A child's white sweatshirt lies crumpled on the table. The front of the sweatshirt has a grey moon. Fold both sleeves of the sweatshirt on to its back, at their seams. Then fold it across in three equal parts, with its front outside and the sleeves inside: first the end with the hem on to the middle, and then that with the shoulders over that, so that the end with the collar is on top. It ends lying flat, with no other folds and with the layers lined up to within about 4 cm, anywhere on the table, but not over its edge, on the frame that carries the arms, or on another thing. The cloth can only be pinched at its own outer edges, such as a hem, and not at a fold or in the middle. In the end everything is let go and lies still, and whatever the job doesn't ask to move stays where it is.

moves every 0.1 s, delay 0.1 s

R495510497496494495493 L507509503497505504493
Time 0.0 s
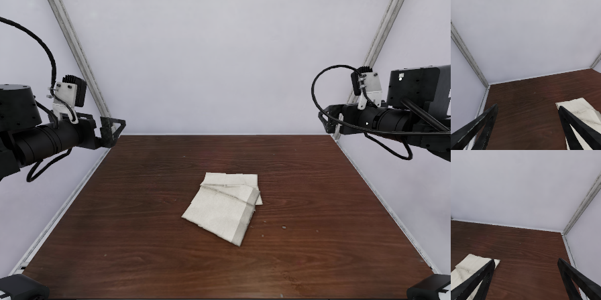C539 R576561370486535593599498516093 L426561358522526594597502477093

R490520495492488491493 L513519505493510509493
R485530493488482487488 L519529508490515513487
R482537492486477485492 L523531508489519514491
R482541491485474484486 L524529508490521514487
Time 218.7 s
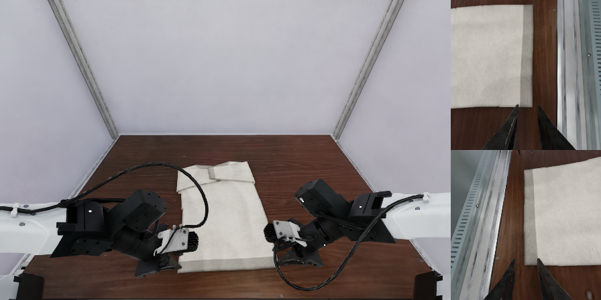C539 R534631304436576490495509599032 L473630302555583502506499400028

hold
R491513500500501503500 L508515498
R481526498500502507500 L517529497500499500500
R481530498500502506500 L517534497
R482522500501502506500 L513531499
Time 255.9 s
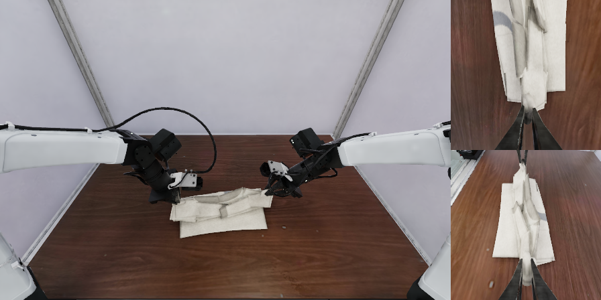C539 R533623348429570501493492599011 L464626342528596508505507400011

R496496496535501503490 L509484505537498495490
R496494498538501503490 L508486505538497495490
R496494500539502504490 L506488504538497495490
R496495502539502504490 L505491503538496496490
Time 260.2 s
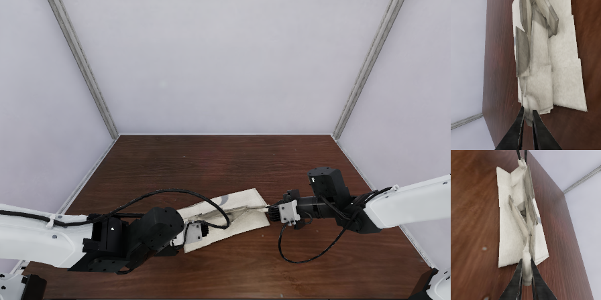C539 R533628338422555531488439579011 L469628327525568569515567428011

R501504498 L495510495498502505490
L495509496498502504490
L495508496498502504490
L495508496498501504490
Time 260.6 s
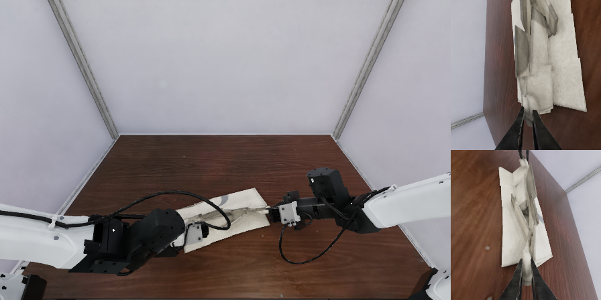C539 R533629337422555529488441580011 L469628327525568569515568428011

L495507496498501504490
L495507496498501503490
L496506497498501503490
L496505497498501503490
L496505497498501503490
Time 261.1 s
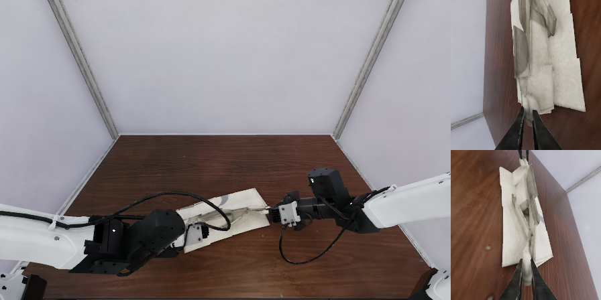C539 R533629337422556529487441580011 L469629326525568569515568428011

L496505498498501503490
L496505498498501502490
L496505498498501502490
L497505498498501502490
L497504498
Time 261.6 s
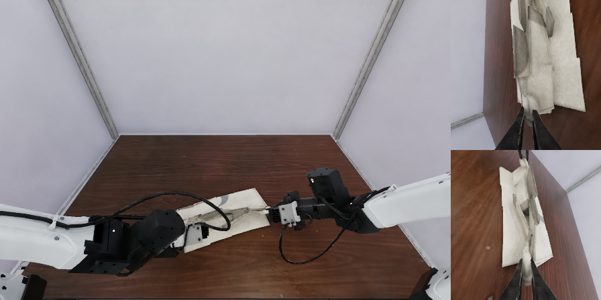C539 R533629337422556529487441580011 L469629326525568569514568428011

L497504498
L497504498
L497504497
L497504497
L497504497
L497504498
L497504498
L497504498
L498504497
L498503497498501502514
L497502498
L497501498499501502512
L508487506503499495500
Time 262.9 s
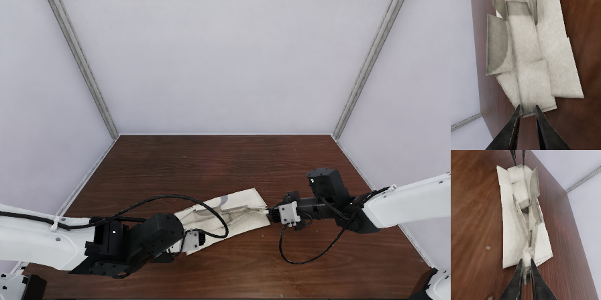C539 R533629337422556529487441580011 L465634323519575564506564423023

L519476512507498489500
L521474514508497488500
L522473514508497487500
L522473515508497486500
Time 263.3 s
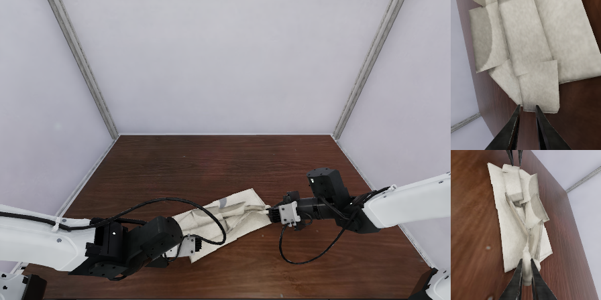C539 R533629337422556529487441580011 L463636322517577561502562421023

L522473514508497486500
L523474513508497486500
L522475512507498487500
L519478512507498489500
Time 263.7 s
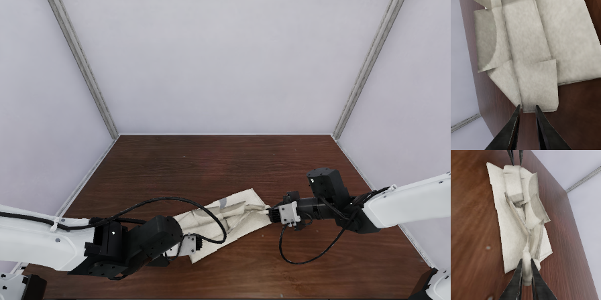C539 R533629337422556529487441580011 L464635322518576562504563422023

L514482510505498491500
L510488506504498494500
L505494503502499496500
L502498501
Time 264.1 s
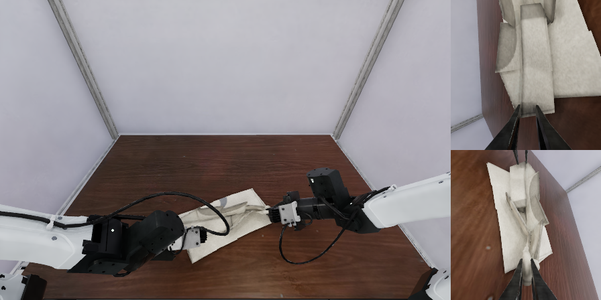C539 R533629337422556529487441580011 L468630325523571566510566426023

hold
L499502499
L498503499
L498503499
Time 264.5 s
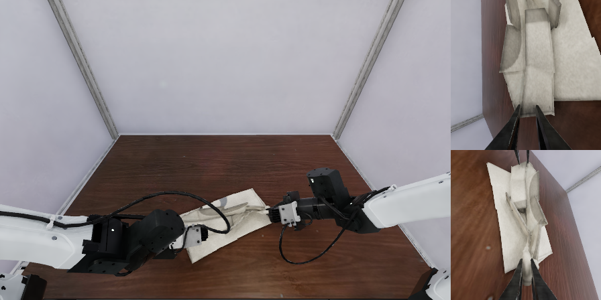C539 R533629337422556529487441580011 L469629325524570567511567426023

L498503499
L498503499
L498503498
L498503499
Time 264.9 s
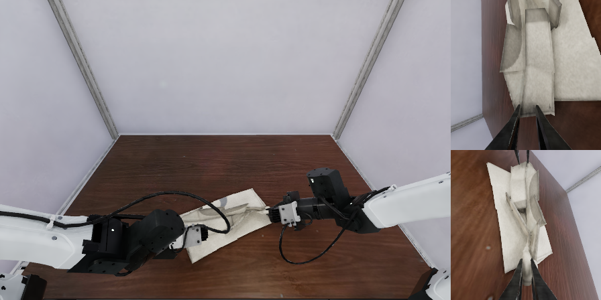C539 R533629337422556529487441580011 L469629325524570567511567426023

L498502498
L498502499
L498502499
L498502499
L499502499
L499502498
L499502499
L499502501500500501495
L498501503500500501495
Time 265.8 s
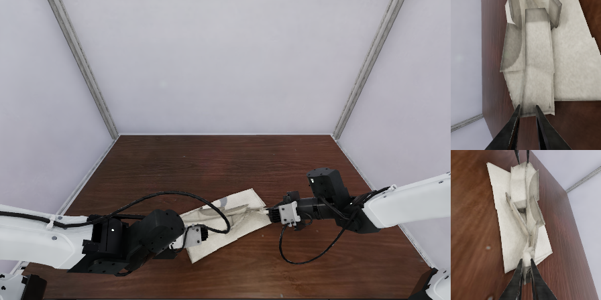C539 R533629337422556529487441580011 L469629325524570567511567426023

L499501503
L499501502
L499501502
L499501502
L499501502
L499501502
L499501502
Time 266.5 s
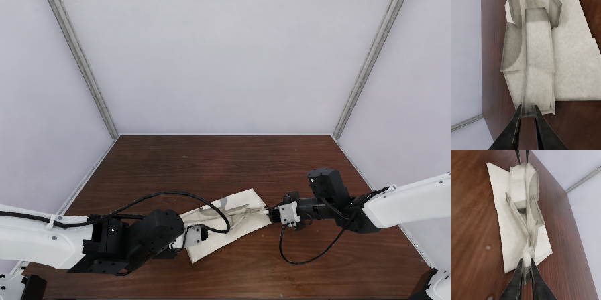C539 R533629337422556529487441580011 L469629325524570567512566426019

hold
hold
hold
L501500500500500500480
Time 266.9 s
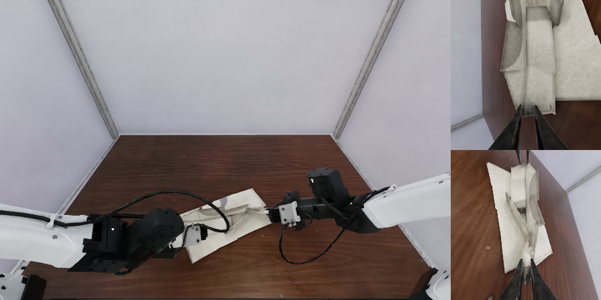C539 R533629337422556529487441580011 L469629326524570567511567426019

L500501500500500500480
L500501500500500500488
L500500500500500500488
L500501500500500500488
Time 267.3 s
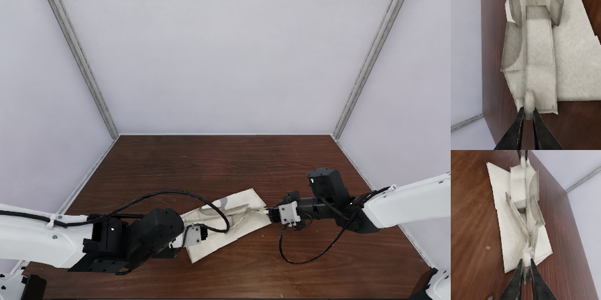C539 R533629337422556529487441580011 L469629326524570567511567426013

hold
hold
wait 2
L501497497497497500490
R500499500500499500490 L501493495495494500490
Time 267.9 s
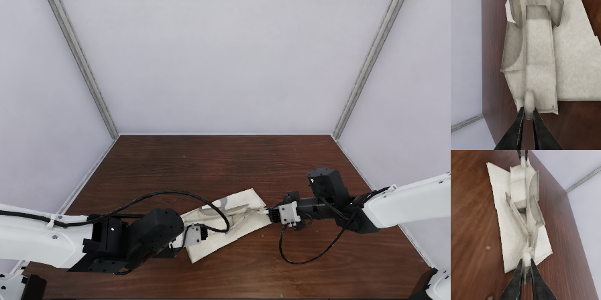C539 R533629337422556529487441580011 L469629326524570567511567426012

L502489492493491500490
R500499500500498500490 L506485490492490498490
R500499500500497500490 L506485488492489498490
R499499500500496500490 L504489484492489499490
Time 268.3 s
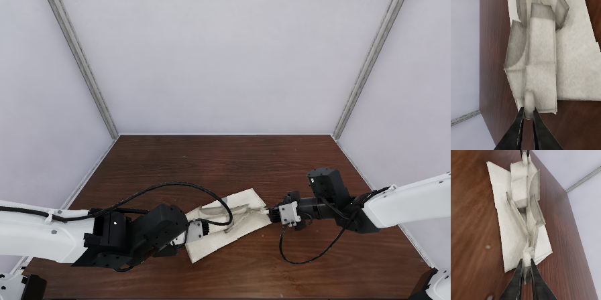C539 R534629337422556529487441580011 L469627325521573565517563424012

R498498500500495501490 L503492483492489499490
R496497500500495501490 L503492483493488499490
R496495501501495502490 L503494484495489500490
R495494502501495502490 L504495484497490500490
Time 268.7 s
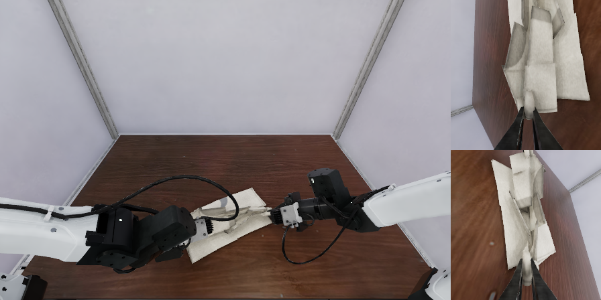C539 R535631336422557526484442580011 L471625321517577561525557422012

R495493503501495502490 L503497484499491500490
R495494503501495502490 L503497485500491501490
R497496501501496501490 L502495490501493500490
R498499499 L502492496502494500490
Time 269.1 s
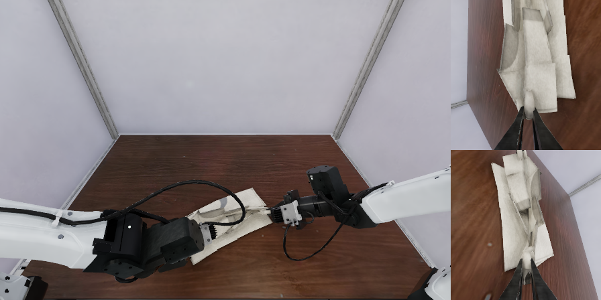C539 R534629337421556524482441579011 L473627316513579559529554421012

R499499499 L500491499502496500490
R498498500 L500491500503497500490
R498498500 L501491500503498500490
R499498501 L502490500503498500490
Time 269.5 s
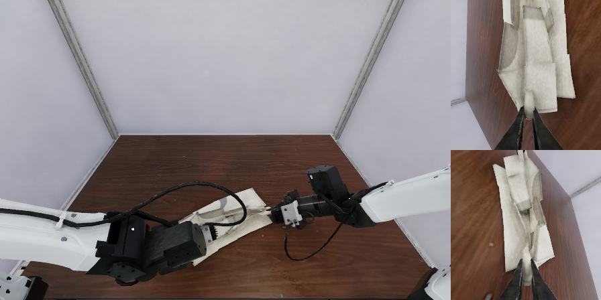C539 R533630337420556522480441578011 L472627316511580560531554422012

L502492500
L501494500
L499498500
hold
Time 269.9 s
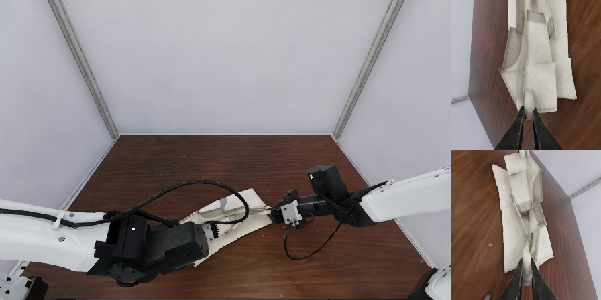C539 R533629337420556522480441578011 L473625316511578562532556424012

hold
hold
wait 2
R501502499499500500490 L500500503507502502490
R501504498498500500490 L499500505514503505490
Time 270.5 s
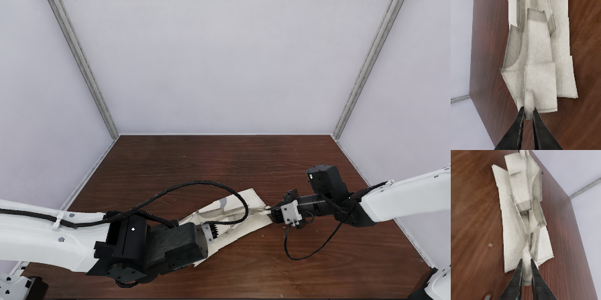C539 R533629337420556522480441578011 L473625316510578562532557424012

R502506497497500500490 L498501508520504507490
R503508496496500499490 L495502510524504509490
R503508496496500499490 L492504512526503510490
R503508495495500499490 L491503513528503510490
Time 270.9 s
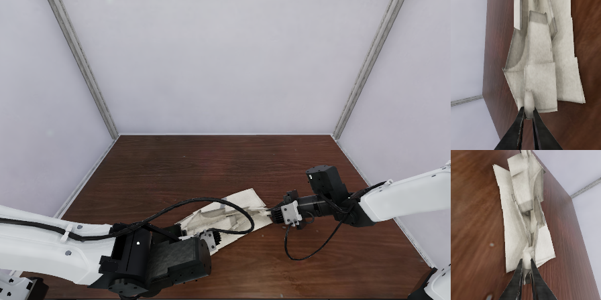C539 R534630337420556521480442579011 L473625316508568573526570433012

R502508495495500499490 L492502512529503509490
R503508495495501499490 L492501512529503509490
R502506496496501499490 L494498510522502506490
R502504497 L495496508515501503490
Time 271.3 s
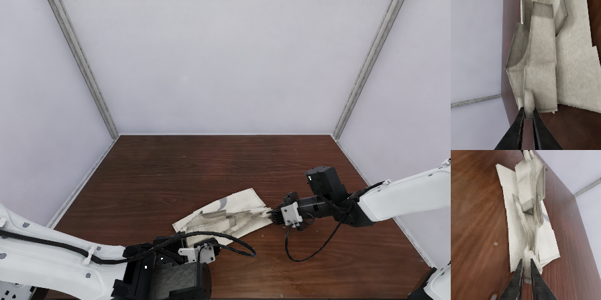C539 R534632336420558519479445581011 L472627318505549587515586451012

R502504497 L496494506509500501490
R501503498 L495496504505500501490
R501503498 L494500503504500502490
R501503498 L493501502503500502490
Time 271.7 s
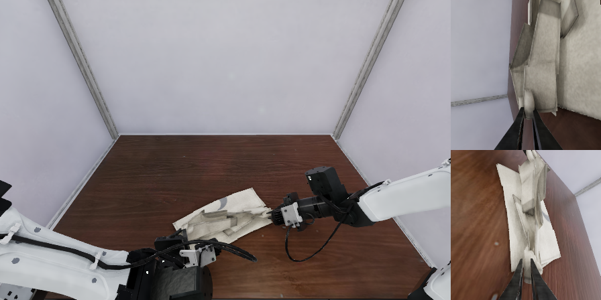C539 R534632336421558519479445581011 L473625320505542591515589458012

R501503498 L494501502
R501503498 L496501501
R501503498
R501503498
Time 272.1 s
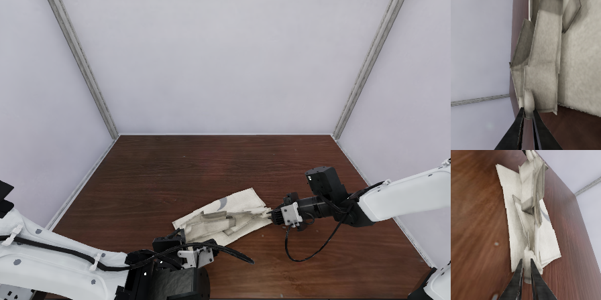C539 R534632336421558519480446581011 L471626320505540592513591460012

R501503498
R501503498
R501503498
R501503498 L499500500499500500535
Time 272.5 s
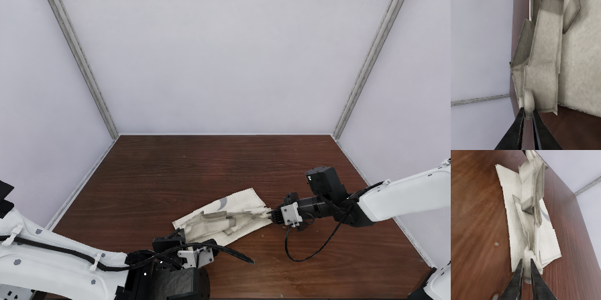C539 R534632336421558519480446582011 L471626320505540592513591460012

R501503498 L499500500499500500535
R501502498 L499500500499500500529
R501502498
R501502498
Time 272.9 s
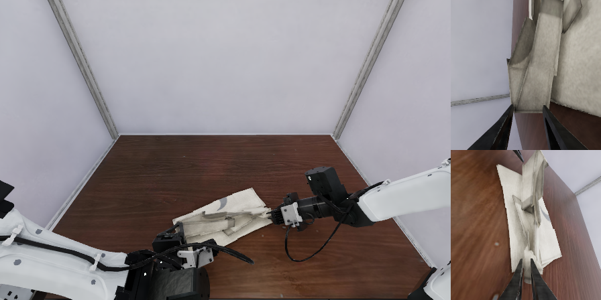C539 R534632336421558519480446582011 L471626320505540592513591460045

R501502498
R501502498
R501502498
R501502499
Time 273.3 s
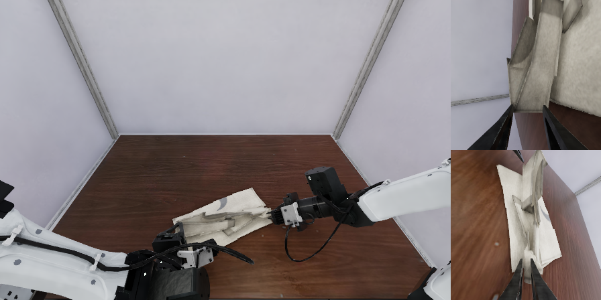C539 R534632336421558519480446582011 L471626320505540592513591460045

R501502499
R502502499
R501502499
R501502499
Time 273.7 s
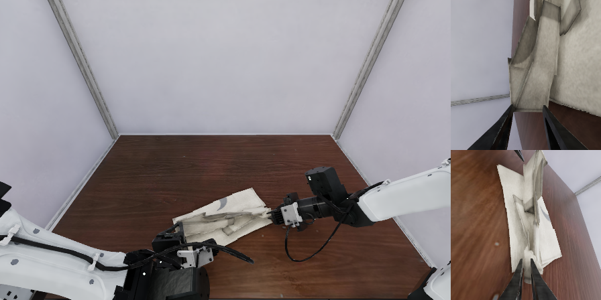C539 R534632335421558519480446582011 L471625320505540592514591460045

R501502498
R501502499
R501502499
R501502499
R501502499
R501502499
R501502499
R501501499 L497501496500499500495
R501501499 L494502492499499499495
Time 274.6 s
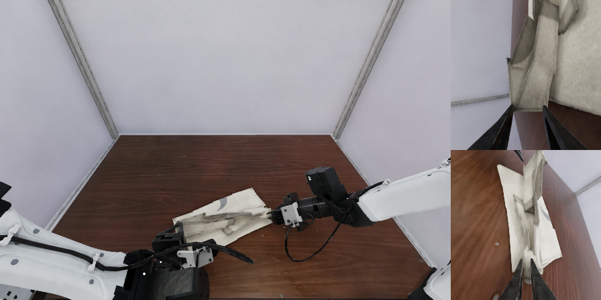C539 R534632335421558519480446582011 L471626320505540591513590459044

R501501499 L491502489498498499491
R501501499 L490502486497498498494
R501501499 L488501486497497497493
L488500487497497497500
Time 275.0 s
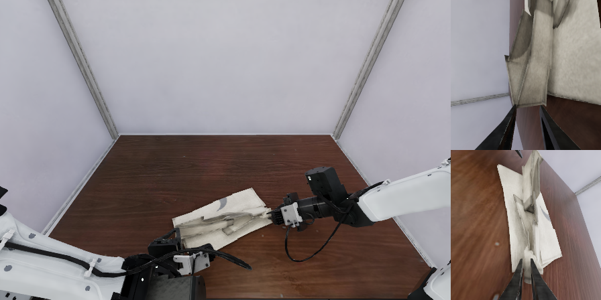C539 R534632335421558518480446582011 L468627317504542591512590458035

L487500488497497496500
L486500488497497497500
L486501488497497497500
L484502488497497498500
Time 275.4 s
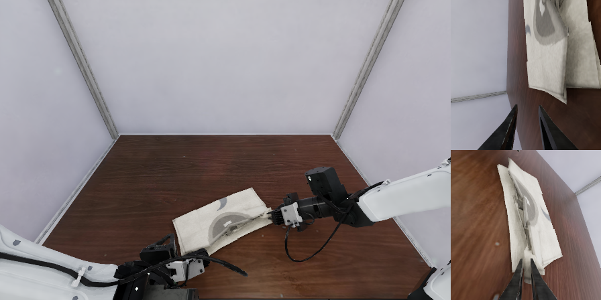C539 R534632335421558518480446582011 L466626313504544590514589456032

L487502491498497498500
L490502495499497499500
L495501498
L497501499
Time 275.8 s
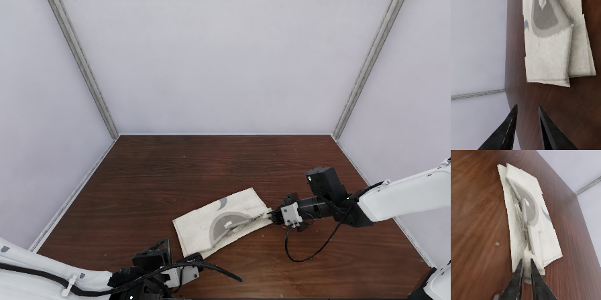C539 R534632335421558518480446582011 L463627311503546589516588454032

hold
hold
hold
hold
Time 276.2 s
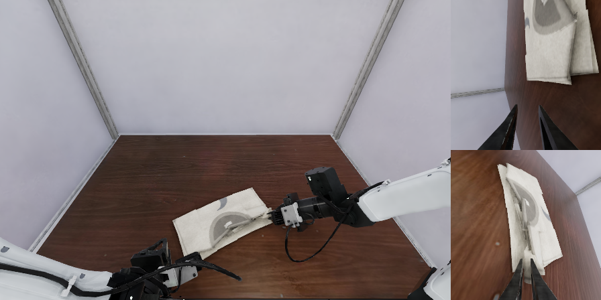C539 R534632335421558518480446582011 L462627310502546589517587455032

hold
hold
hold
R500500500501500500536
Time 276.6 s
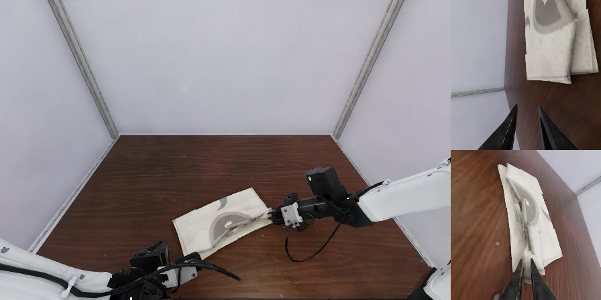C539 R534632335421558518480446582011 L462627310502546589518587455032

R500500500501500500536 L502499500
R499499500501500501530 L502499500
R495491509505500503500 L502499500
R493487512506500504500 L502499500
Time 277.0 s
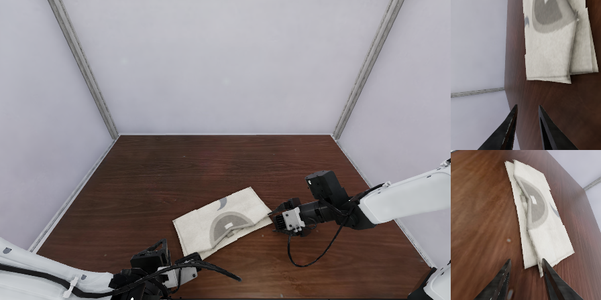C539 R536636332423562515478452585046 L462627310502546589517587455032

R493488512506500504500
R493488511506500503500
R494490509505500503500
R495491508504500502500
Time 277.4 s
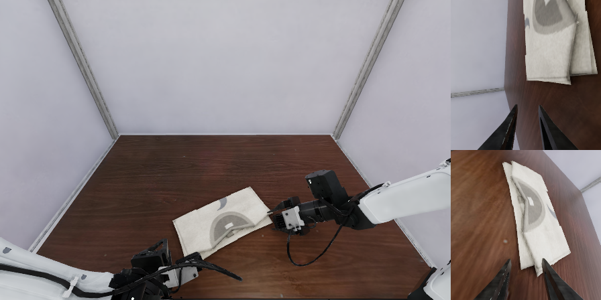C539 R536635333422560517479449583046 L462627310502546589518587455032

R496493506
R497495504
R499498501
hold
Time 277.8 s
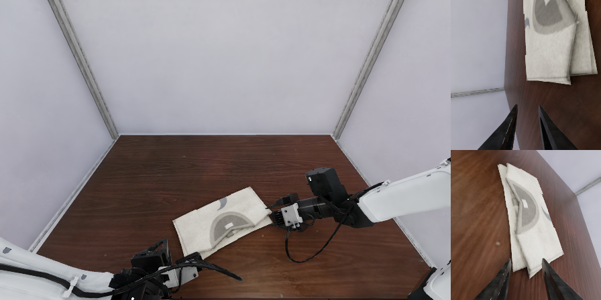C539 R534633335421558519480446582046 L462627310502546589518587455032

hold
R501501498
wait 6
R511484496495501499500 L495483504492502497500
R521467493492502498500 L490466508484504495500
R528451492489504498500 L483452512477506492508
R529442491487503499500 L475449516474508493508
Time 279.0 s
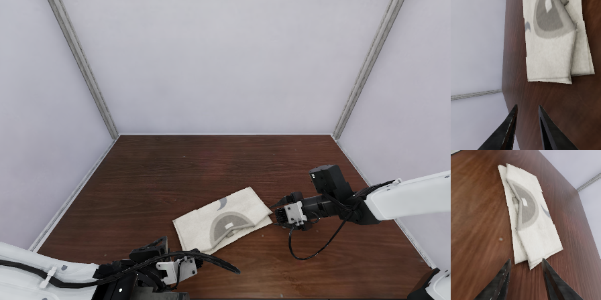C539 R538628335422560520482449584046 L463620311507552585522582448033

R529450483481502498500 L467462516471512499508
R530460477476502497500 L466473513468515504500
R529463473473502496500 L469473511466518503505
R528460472473502497500 L473471508465520499500
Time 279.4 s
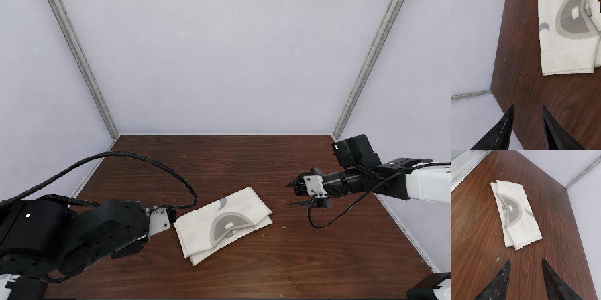C539 R547608338424562521488456589046 L451604320515570570530564429042

R518473475479500499500 L484484498473519499500
R510488477484499500500 L496497488482518500500
R503502478488497501500 L507507480489516501500
R500503484492497501500 L508506484493511500500
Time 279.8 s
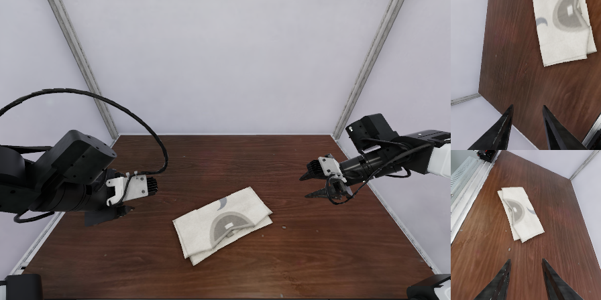C539 R553599335427567514491470595046 L444597324521583551524546415045

R498500490496497502500 L506502491496506498500
R498499493497497503500 L505500495498504498500
R498498495498498503500 L504499498499502498500
R498498497 L502499500
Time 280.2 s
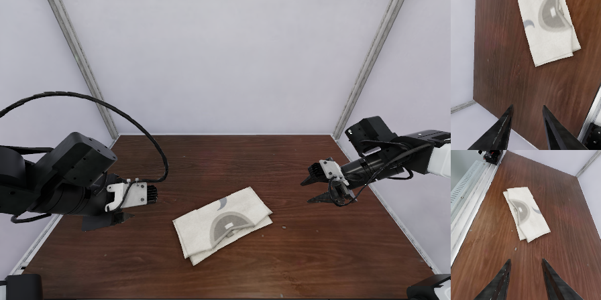C539 R553600332427568509489475596046 L445598321524586545518542411045

L501499501
L501498501
L500498502
L500498502
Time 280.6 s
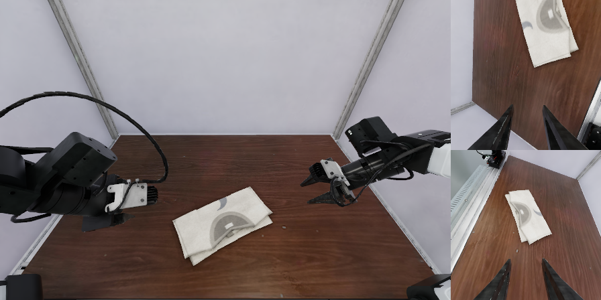C539 R552599331426567508489476596046 L446598320525586544517541411045

L500498502
L500498501
L500499501
L500499501
L501499501
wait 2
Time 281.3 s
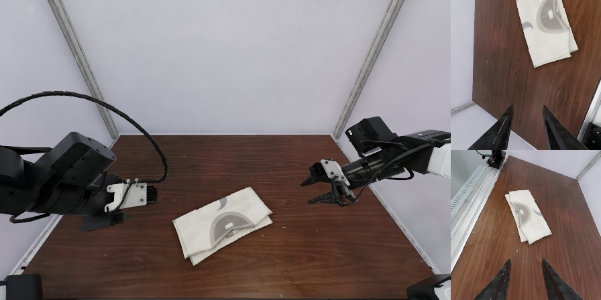C539 R552599331426566508489476596046 L446598320525586545517542411045

hold
hold
hold
hold
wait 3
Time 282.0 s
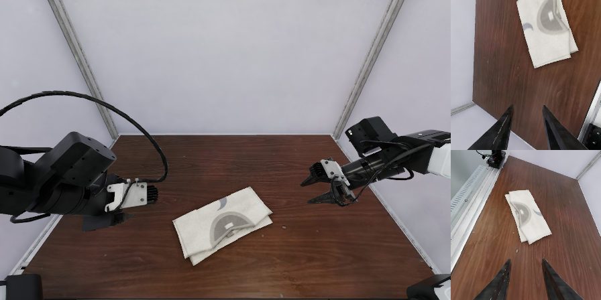C539 R552599331426566508489476596046 L446598320526586545517542411045

hold
hold
hold
hold
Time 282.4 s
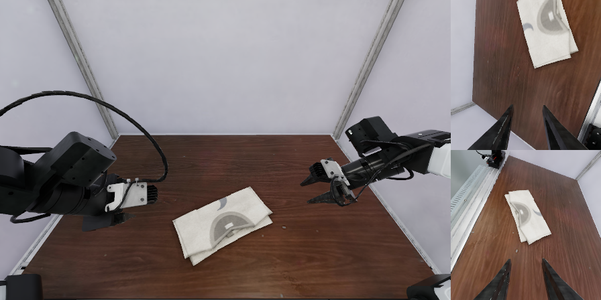C539 R552599331426566508489476596046 L446598320526585545518542411045

done
